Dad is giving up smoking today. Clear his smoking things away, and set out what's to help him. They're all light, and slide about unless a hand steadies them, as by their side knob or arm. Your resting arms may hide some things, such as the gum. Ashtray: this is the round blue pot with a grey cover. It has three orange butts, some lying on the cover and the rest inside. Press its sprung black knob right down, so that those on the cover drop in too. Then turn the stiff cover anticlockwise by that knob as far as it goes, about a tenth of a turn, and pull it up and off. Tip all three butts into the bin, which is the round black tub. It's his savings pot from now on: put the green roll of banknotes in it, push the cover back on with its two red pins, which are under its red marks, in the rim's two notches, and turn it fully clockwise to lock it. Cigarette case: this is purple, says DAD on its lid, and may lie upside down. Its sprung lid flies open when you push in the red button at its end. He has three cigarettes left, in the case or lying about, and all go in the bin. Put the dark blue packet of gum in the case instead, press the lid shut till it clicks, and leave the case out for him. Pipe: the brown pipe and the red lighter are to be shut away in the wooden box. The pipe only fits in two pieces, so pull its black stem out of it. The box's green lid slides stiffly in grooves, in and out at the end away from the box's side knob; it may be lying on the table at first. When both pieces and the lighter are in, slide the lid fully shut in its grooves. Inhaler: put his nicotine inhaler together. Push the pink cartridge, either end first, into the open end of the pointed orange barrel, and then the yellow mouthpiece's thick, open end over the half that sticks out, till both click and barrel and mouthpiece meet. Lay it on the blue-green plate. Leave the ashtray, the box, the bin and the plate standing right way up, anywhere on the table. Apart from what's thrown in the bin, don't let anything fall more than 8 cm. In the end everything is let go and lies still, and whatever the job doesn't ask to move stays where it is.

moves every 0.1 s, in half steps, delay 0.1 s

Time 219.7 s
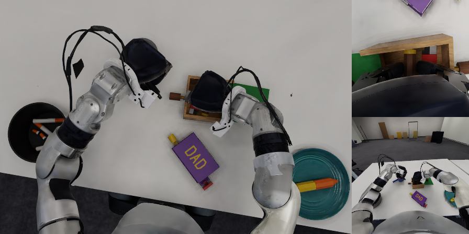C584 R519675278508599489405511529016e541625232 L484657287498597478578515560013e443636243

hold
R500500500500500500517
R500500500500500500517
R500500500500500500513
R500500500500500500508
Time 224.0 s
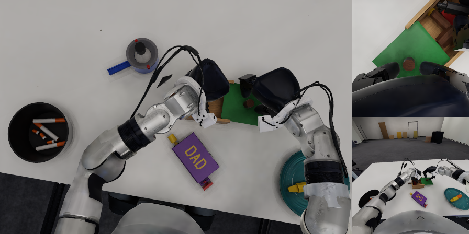C584 R544664278477596486438497579029e560619220 L514668281484598491590518540013e464637245

R500500500500500500506 L500526500501506504490
R500500500500500500505 L500522500
R500500500500500500505 L498518498
L498516498
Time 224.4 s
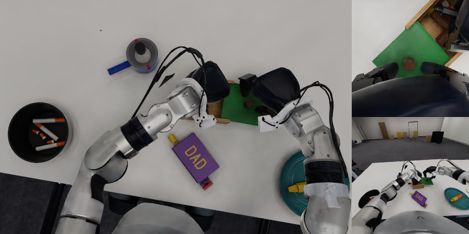C584 R544664278477596486438497579031e560619220 L515672282482598493591520537013e465637245

L498518498
L498522498
L497522496
L497516496
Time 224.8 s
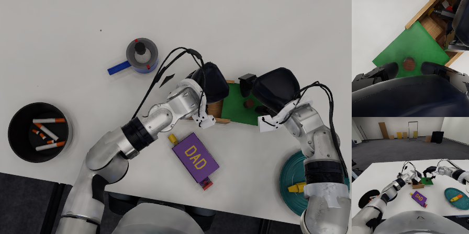C584 R544664278477596486438497579032e560619220 L515674282482598493591520537013e466637244

L497510496
L499506496
L499506496
L498504498
L498504498
L500504498
hold
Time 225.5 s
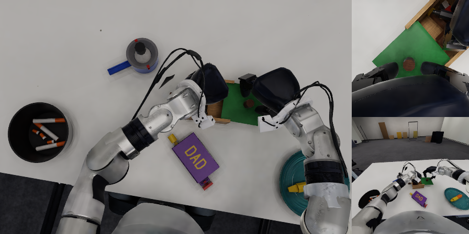C584 R544664278477596486438497579032e560619220 L514676282481598493591520536013e466638244

hold
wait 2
L500500500500500500518
L500500498500500500518
L500500500500500500514
